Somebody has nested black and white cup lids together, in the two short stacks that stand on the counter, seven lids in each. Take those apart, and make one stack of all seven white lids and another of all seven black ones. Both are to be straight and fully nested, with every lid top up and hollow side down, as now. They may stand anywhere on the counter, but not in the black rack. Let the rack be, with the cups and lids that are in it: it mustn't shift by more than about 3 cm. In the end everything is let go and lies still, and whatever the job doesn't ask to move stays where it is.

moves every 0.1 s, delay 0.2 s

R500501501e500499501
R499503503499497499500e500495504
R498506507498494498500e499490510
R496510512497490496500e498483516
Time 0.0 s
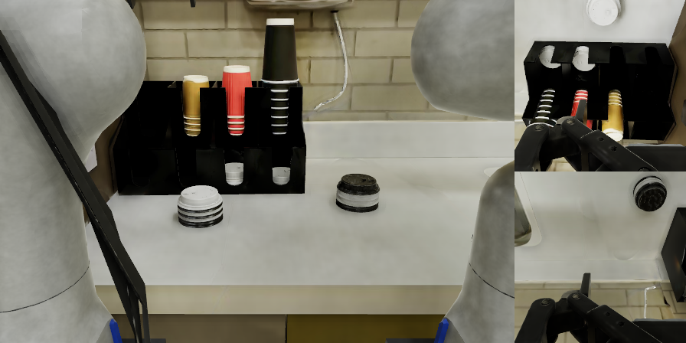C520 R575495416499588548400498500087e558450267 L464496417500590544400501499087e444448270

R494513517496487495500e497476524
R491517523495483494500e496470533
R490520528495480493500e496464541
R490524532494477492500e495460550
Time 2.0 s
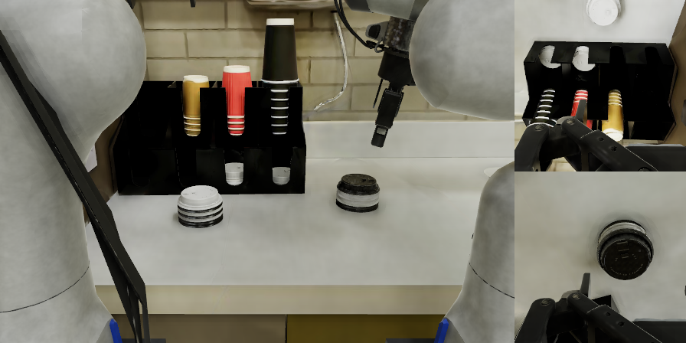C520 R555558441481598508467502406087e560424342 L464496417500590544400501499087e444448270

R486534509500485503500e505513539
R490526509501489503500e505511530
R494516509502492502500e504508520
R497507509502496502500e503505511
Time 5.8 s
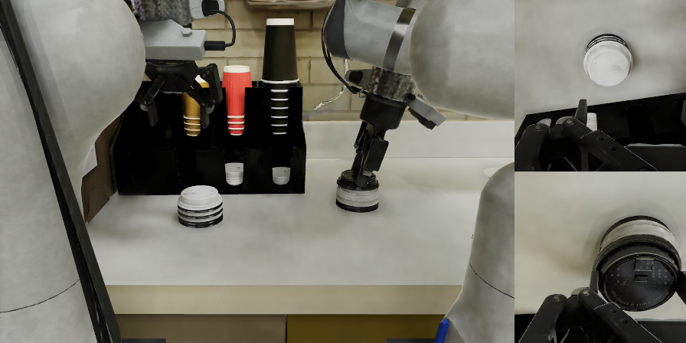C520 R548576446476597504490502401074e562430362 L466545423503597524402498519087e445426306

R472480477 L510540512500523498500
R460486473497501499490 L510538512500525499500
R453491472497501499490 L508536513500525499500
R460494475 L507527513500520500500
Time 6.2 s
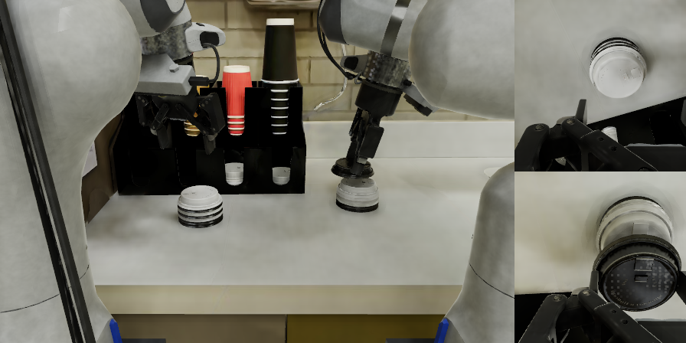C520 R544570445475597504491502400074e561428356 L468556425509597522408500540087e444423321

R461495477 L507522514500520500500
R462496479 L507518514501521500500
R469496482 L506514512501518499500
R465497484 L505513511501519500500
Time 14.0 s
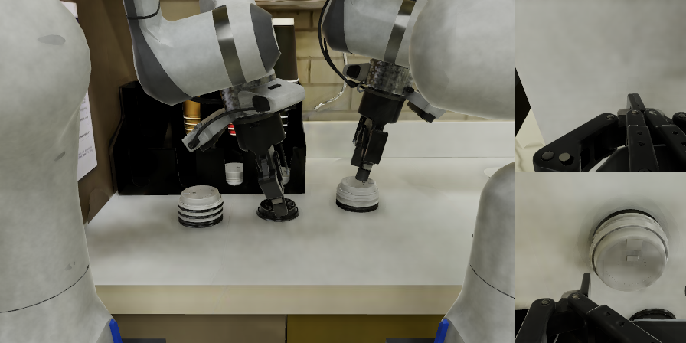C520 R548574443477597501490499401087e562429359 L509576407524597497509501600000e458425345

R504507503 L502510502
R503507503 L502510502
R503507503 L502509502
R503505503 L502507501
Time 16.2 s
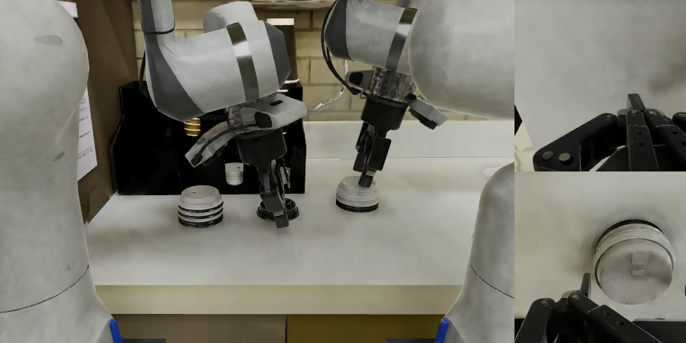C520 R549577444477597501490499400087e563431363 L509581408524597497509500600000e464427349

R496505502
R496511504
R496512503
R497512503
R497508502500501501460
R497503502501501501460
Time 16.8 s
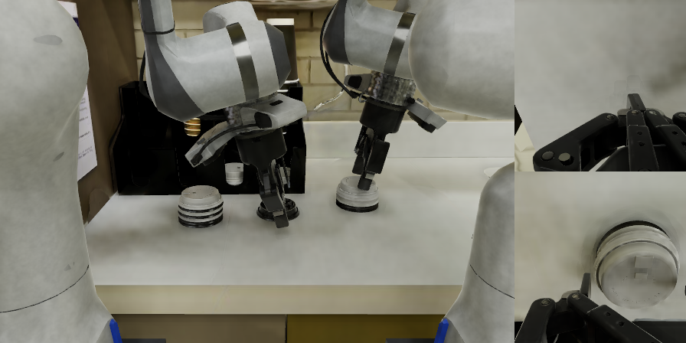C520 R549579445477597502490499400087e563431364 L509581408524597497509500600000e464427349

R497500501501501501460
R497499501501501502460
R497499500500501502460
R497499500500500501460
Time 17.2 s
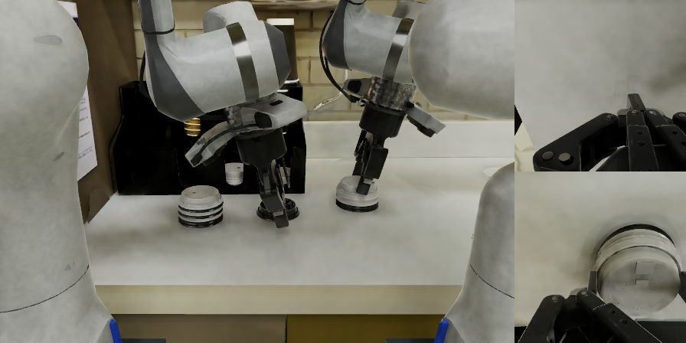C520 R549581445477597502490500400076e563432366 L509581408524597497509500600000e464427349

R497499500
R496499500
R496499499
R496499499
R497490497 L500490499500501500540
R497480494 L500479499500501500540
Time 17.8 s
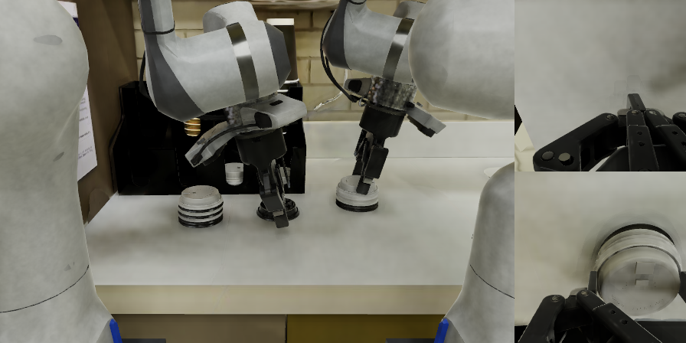C520 R549581445477597502490500400076e563432366 L509581408524597497509500600000e463427349

R495469491 L498468500500500500540
R492459487 L496458499500498499540
R482461476 L486461502499495498540
R472467466 L474467506499492498540
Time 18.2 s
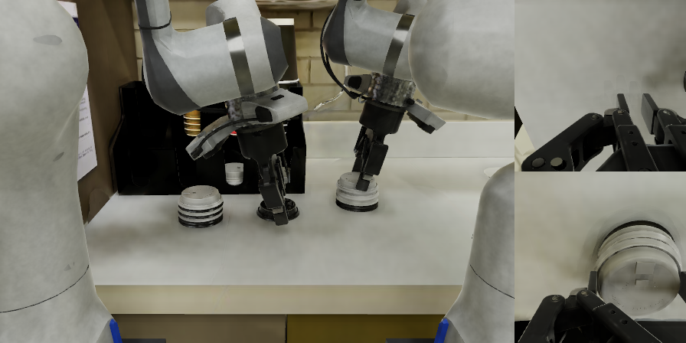C520 R549578446476597503491500400076e563431364 L509578409522597498511499599024e461426347

R472477463 L472477505498492499540
R467485459 L468485507498491500540
R465490457499503500490 L468490509498490500532
R463492456499503500490 L466493512499490500522
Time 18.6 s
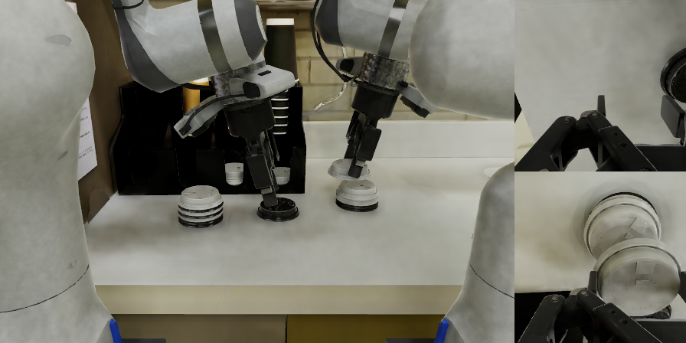C520 R544571443476597503492501400076e560428356 L505571412524597500507499600056e453424343

R462493456500503500490 L464494514499490500513
R462493457501503499490 L464494514499490500505
R463493458501503499490 L464493515499490500500
R464492458501503499490 L464493515499491500500
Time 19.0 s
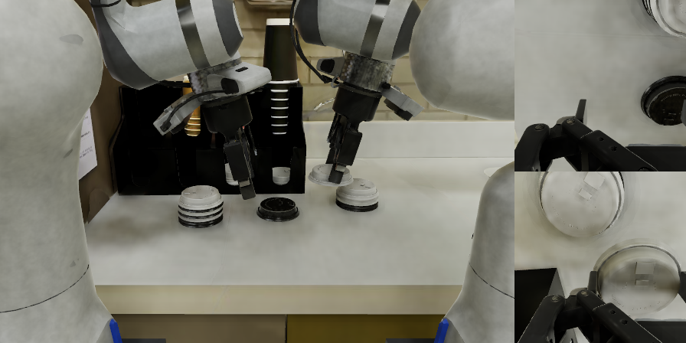C520 R531570432475597501493499400076e556426349 L494570417524597502496499600087e450424342

R466492458501503499490 L465493516499491500500
R467493458501503499490 L466493517499491500500
R478493467502504499490 L476493512499494500500
R478497468502504499490 L477495513499494500500
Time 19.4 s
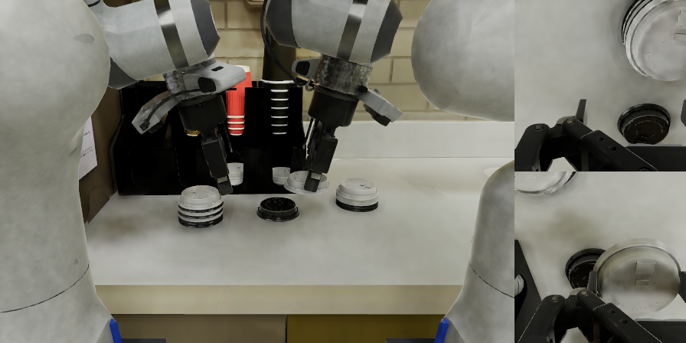C520 R519570421475597500493498400076e553424342 L484570422524597504486499599087e448424343

R478500468502504499490 L476497514499494499500
R479502470501503499490 L478498514498494500500
R484509475501503499490 L481503512498496500500
R490514482501503499490 L487506510498497500500
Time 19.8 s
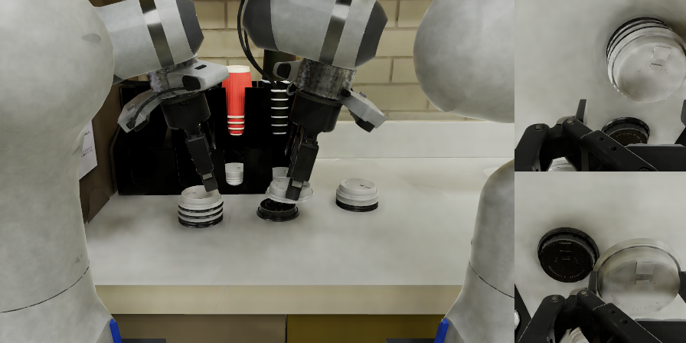C520 R511570413475597501492499400076e551424338 L477570426523597506479499598087e447424343

R495517487501503500490 L492509508
R497517490 L495509507
R498517492 L497508507
R499516494 L498506507
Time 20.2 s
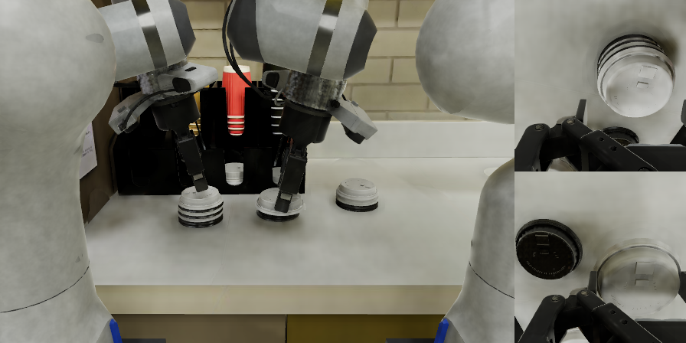C520 R508574409476597502491500400076e549424339 L473571427523597506476499597087e447424345

R498514496 L499505507
R497512497 L499505506
R496511498 L500505506
R495510499 L500505506
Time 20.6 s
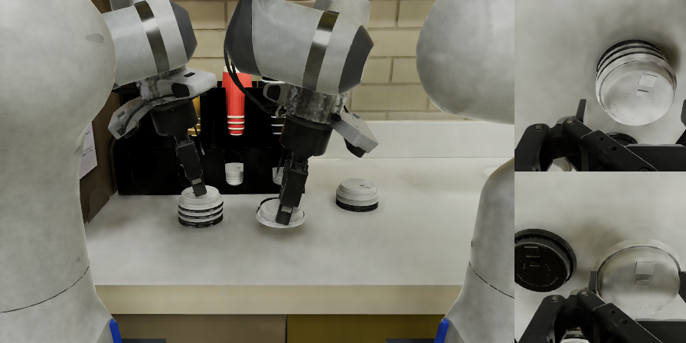C520 R508578408476597502490500400076e549425343 L472573428523597506476500597087e449425347

R495509499 L501504506
R495506499 L501502506
R496503499 L502501506
R496501499 L502500506
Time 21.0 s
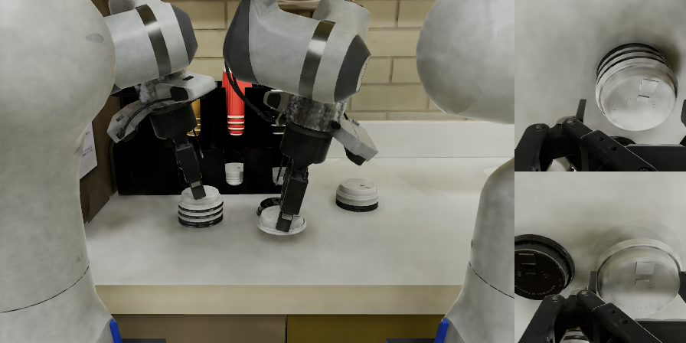C520 R508581408476597502490500400076e548426348 L471575428523597505476501597087e450425349

R496499498 L502500506
R496499498 L502500506
R496499498 L502500506
R497499498 L502500506
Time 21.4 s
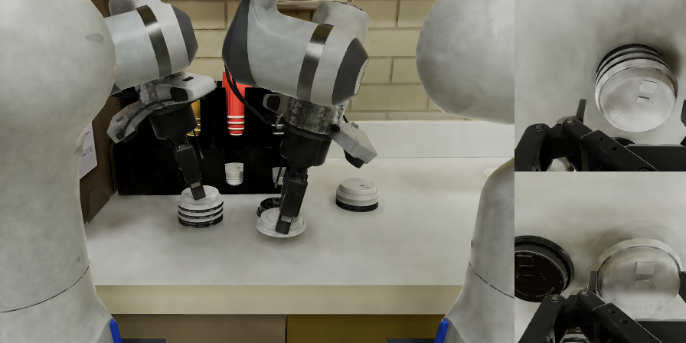C520 R508582408476597502491499400076e548427349 L471575428523597505476501597087e450425349

R497499498 L502500506
R497499499 L502500505
R497499499 L501500503
R497499499
R497499498
R497499498
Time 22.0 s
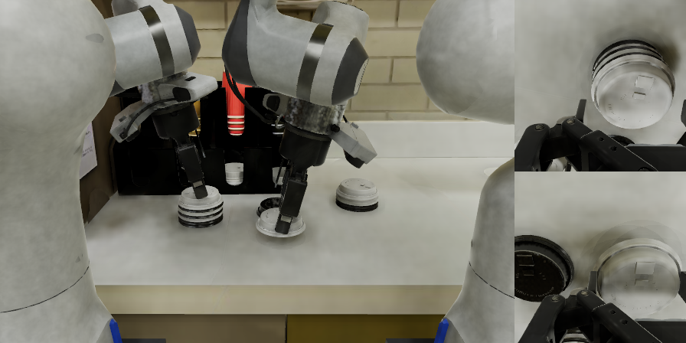C520 R508582408476597502490499400076e548427349 L472575429523597505476501597087e451426350

R497499498
R498499499
R498499499
R498499499
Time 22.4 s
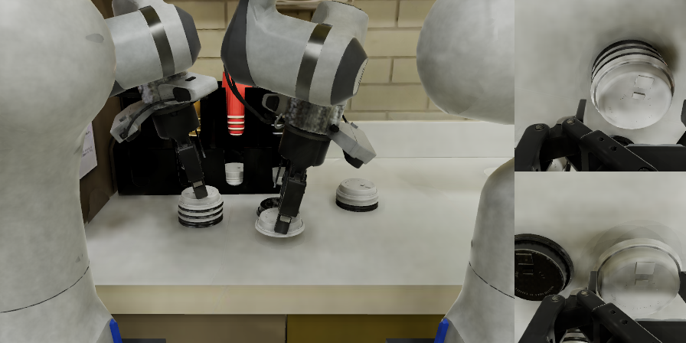C520 R508582408476597502490500400076e548427349 L472575429523597505476500597087e451426350

R498503500 L500505501
R497508501 L501510502
R497512501 L501512502
R497516501 L500513502
R497516501 L499509503
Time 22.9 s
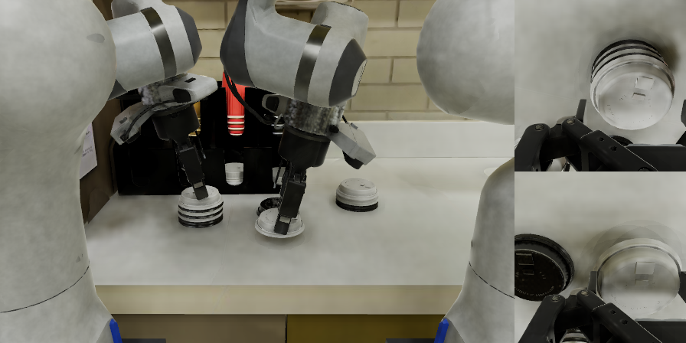C520 R508582408476597503490500400076e548427350 L472576429524597506475500597087e452426351

R498515501 L499505503
R498511501499500500514 L499502503500501500460
R498506501500500500511 L500501502501500500460
R499503501500500500511 L500500502501500500460
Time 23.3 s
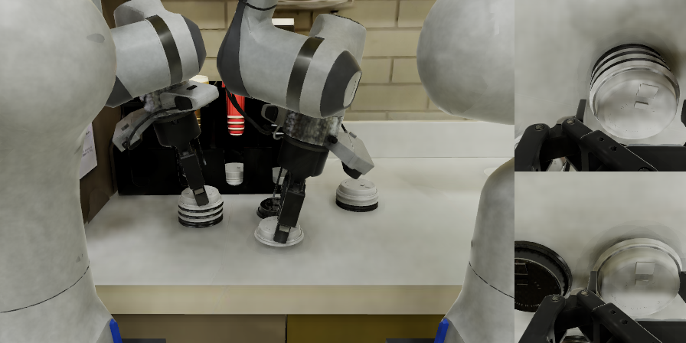C520 R507586408476597502490500400076e547429356 L472579429523597505475501597086e454427353

R499500501500500500507 L500500501500501500460
L500500500500501500460
L500500500500501500460
hold
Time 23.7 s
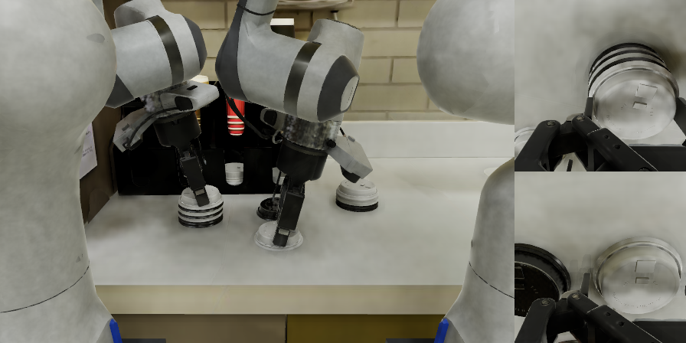C520 R507588408476597502490500400087e547430358 L472579430523597506475500597075e454427354

hold
hold
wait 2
R501491499 L499491498
R502482498 L498482495
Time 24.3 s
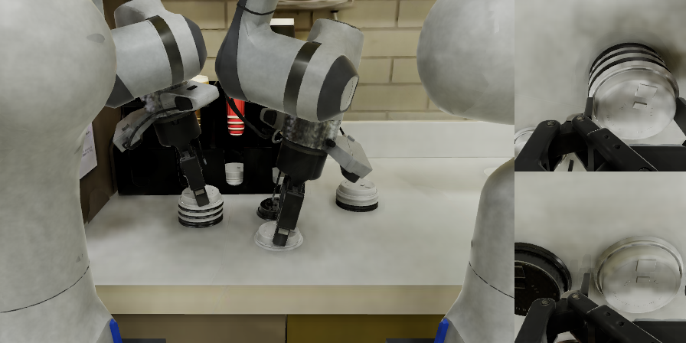C520 R507588408476597502490500400087e547430358 L472579430523597506475500597075e454427354

R505471500 L500472493
R509463500 L503464490499500499490
R520461507 L513466482499502498490
R529462512 L521472476499503497490
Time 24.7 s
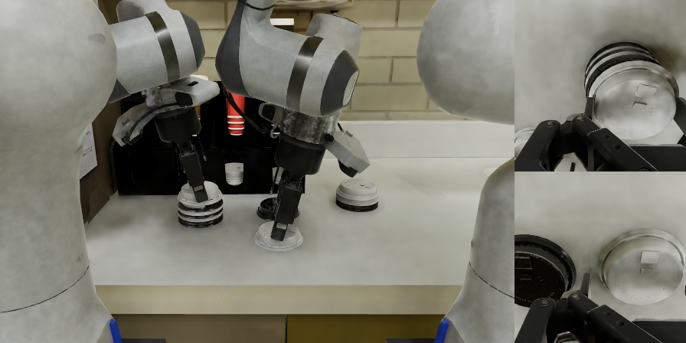C520 R506586409476597502491500400087e547429356 L472577431522597506477499597075e453427353

R534468515 L524480474498504498490
R539476519 L529487471498505499490
R541483522 L531492471498506499490
R542488525 L534494471498507499490
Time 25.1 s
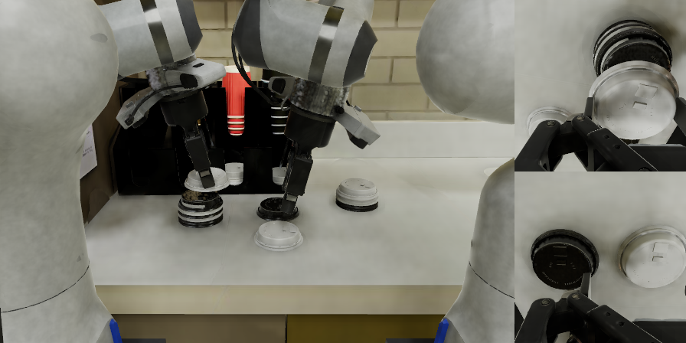C520 R511575415475597503491501400087e550425345 L477569428523597506482498598075e448424345

R530492519 L526496476498505500490
R529495521 L526496476498505500490
R530497523 L527495476498506500490
R534499528 L531495473499507499490
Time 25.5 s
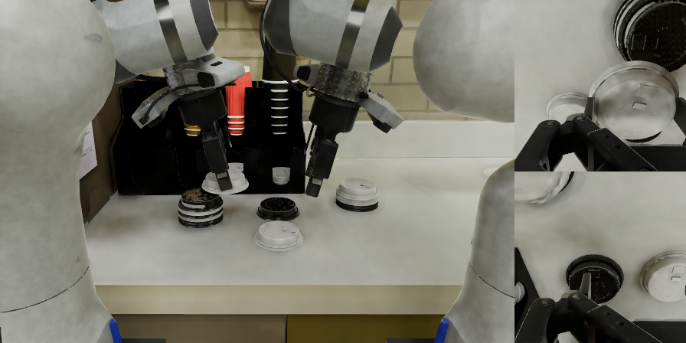C520 R522572422476597504489501401087e553425344 L485569423524597504490499599075e448424342

R528501522 L524495477499505499490
R529503524 L525495476499504499490
R531504525 L526495475499504499490
R535504529 L531495472499505499490
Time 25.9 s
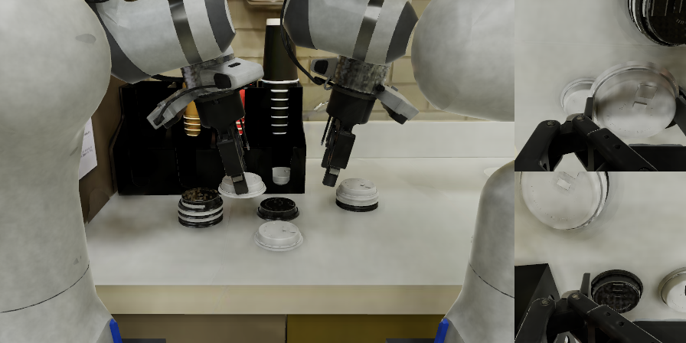C520 R531570430477597505489502401087e555425346 L493569419523597502498499600075e449424342

R528504522 L525495476499504499490
R529506523 L525498476499504499490
R528508523 L524501477499504499490
R526508521 L522502478499503499490
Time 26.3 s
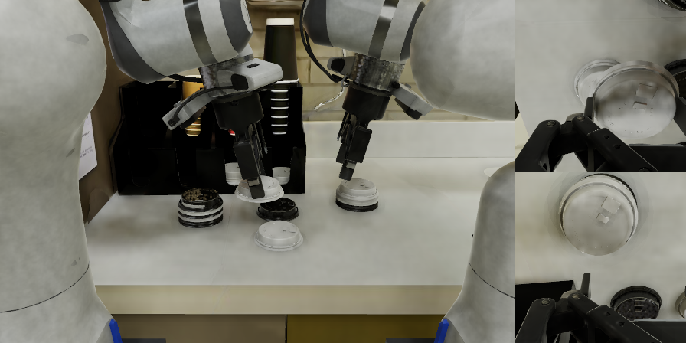C520 R538570437477597505488502401087e558426351 L500569415523597500505499600075e450424341

R521511516 L517510481
R516514511 L511517486499501500490
R511515506 L506521490
R508513504 L503520493
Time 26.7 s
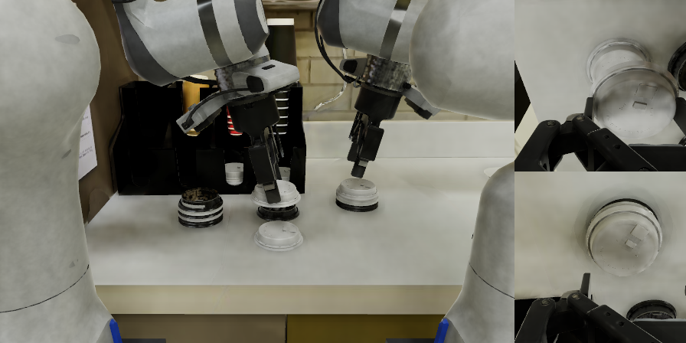C520 R545571443477597505488502401087e560428356 L507569410524597498509500600075e452424340

R507511502 L502518496
R506510502 L502515498
R506509501 L503512500
R506509501 L503511501
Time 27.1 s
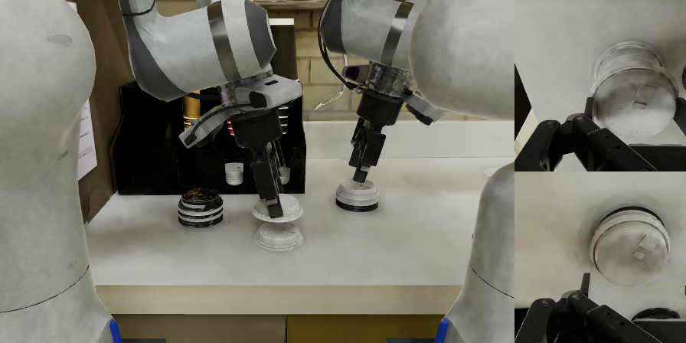C520 R547575444476597503489500401087e561430360 L507575407524597497509501600075e456425344

R507509501 L504511501
R507509501 L504511500
R506508502 L504509500
R506506502 L503506500
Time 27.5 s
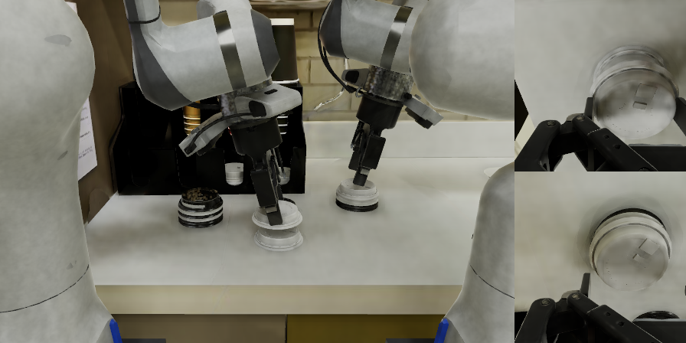C520 R547576444476597502489499401087e562430362 L507578407524597497509501600075e459426346

R506505502 L503504500
R506504502 L503502500
R506503501 L503501500
R506503501 L503500500
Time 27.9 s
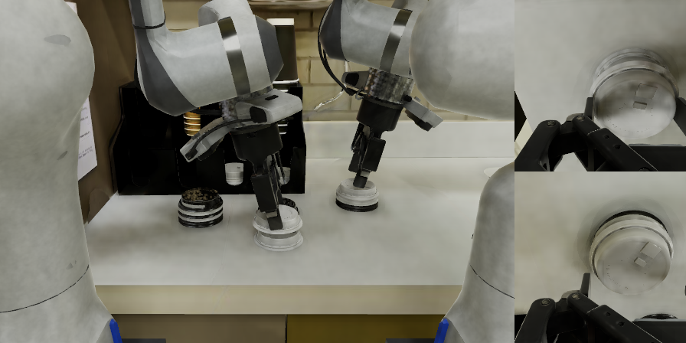C520 R547577444476597502489499401087e562431363 L507580407524597497510501600075e461426348

R506503501 L503500500
R506503501 L503500499
R506503501 L503500499
R505503501 L503500499
R503502501 L503500499
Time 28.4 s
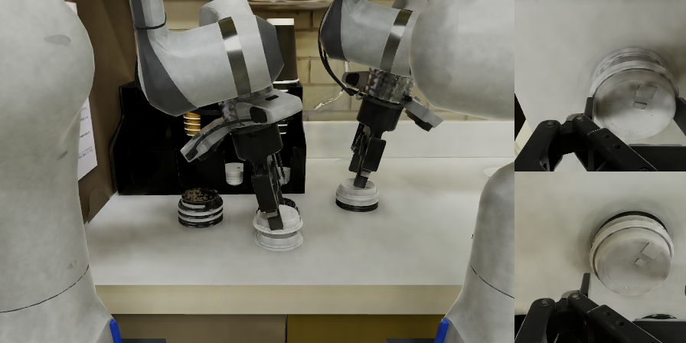C520 R547578444476597502490500401087e562431363 L508580407524597497510501600075e461426348

R501502500 L503500499
L503500499
L502500499
hold
